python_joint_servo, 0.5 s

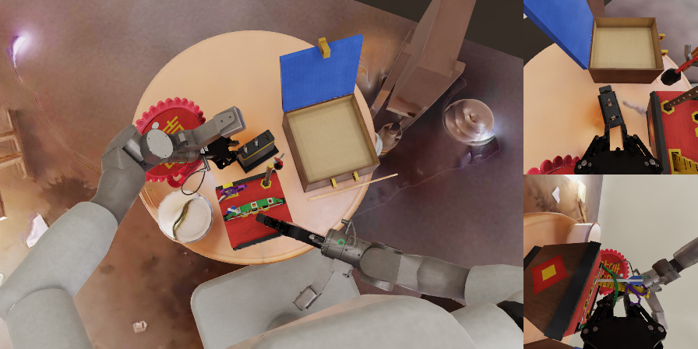R joints -15 38 -51 -89 -86 9 -26, 274 -26 187, 68 71 -20, 1 26 96, 18. L joints -58 17 99 -50 -38 2 -39, 453 -26 140, 0 -65 -76, -100 1 -1, 18. Camera 141 28 1176, 22 -8 -97, -35 -94 0
right.servo_j([-0.255, 0.670, -0.883, -1.558, -1.495, 0.153, -0.451])
right.gripper.move(0.018)
left.servo_j([-1.005, 0.295, 1.735, -0.874, -0.664, 0.034, -0.688])
left.gripper.move(0.018)

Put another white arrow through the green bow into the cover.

right.gripper.move(0.019)
left.servo_j([-0.995, 0.242, 1.741, -0.800, -0.657, 0.016, -0.702])
